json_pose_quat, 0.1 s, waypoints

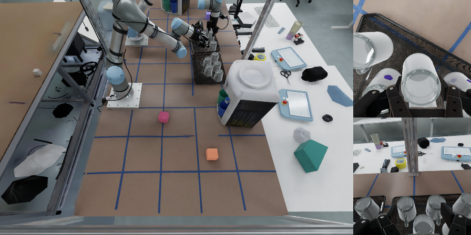R 669 -30 223, 83 6 -56, 3 -100 -6, 77. L 750 291 92, 1 0 -100, 55 -84 1, 61. Camera 432 -1123 1004, -2 48 -88, 100 0 -2
{"right": {"position": [0.669, -0.030, 0.223], "rotation": [0.035, -0.883, 0.000, -0.468], "gripper": 0.077}, "left": {"position": [0.750, 0.291, 0.092], "rotation": [0.001, 0.958, 0.286, 0.005], "gripper": 0.061}}

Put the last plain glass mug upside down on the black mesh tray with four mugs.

{"right": {"position": [0.667, -0.036, 0.221], "rotation": [0.015, -0.880, 0.008, -0.474], "gripper": 0.079}, "left": {"position": [0.750, 0.291, 0.084], "rotation": [0.000, 0.958, 0.286, 0.003], "gripper": 0.021}}
